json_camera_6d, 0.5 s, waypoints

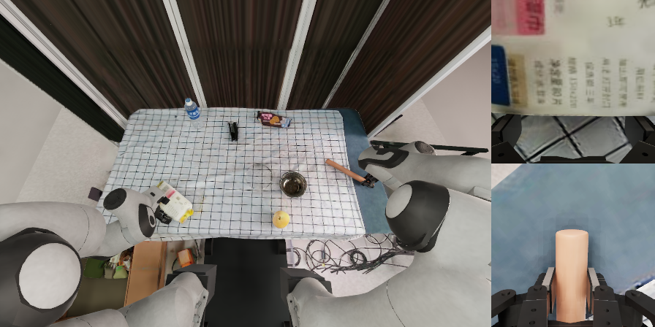R 594 85 881, 1 41 91, -58 75 -33, 25. L -388 235 833, 1 39 92, 81 54 -24, 85. Camera 874, -2 -41 -91
{"right": {"position": [0.594, 0.085, 0.881], "rotation": [0.815, 0.525, -0.245, -0.580, 0.747, -0.325], "gripper": 0.025}, "left": {"position": [-0.388, 0.235, 0.833], "rotation": [0.591, -0.744, 0.313, 0.807, 0.539, -0.241], "gripper": 0.085}}

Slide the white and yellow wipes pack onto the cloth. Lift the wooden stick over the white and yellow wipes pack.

{"right": {"position": [0.591, 0.063, 0.831], "rotation": [0.815, 0.526, -0.245, -0.580, 0.747, -0.325], "gripper": 0.000}, "left": {"position": [-0.313, 0.183, 0.856], "rotation": [0.787, -0.568, 0.241, 0.616, 0.713, -0.335], "gripper": 0.085}}
